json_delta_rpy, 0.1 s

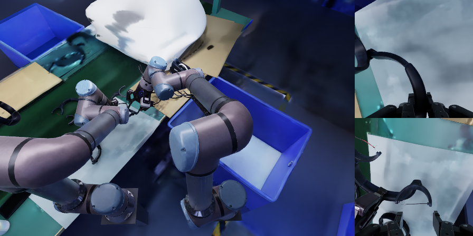R 448 189 184, -19 49 -85, -40 -83 -39, 50. L 478 329 106, 23 -7 -97, -61 77 -20, 21. Camera -146 -21 1048, 52 -2 -85, -3 -100 0

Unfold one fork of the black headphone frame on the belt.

{"right": {"position": {"x": -0.3, "y": -0.2, "z": 0.2}}, "left": {"position": {"x": 0.0, "y": 0.3, "z": -0.4}, "rotation": {"roll": 0.0, "pitch": 0.1, "yaw": -0.2}, "grip": 0.00}}
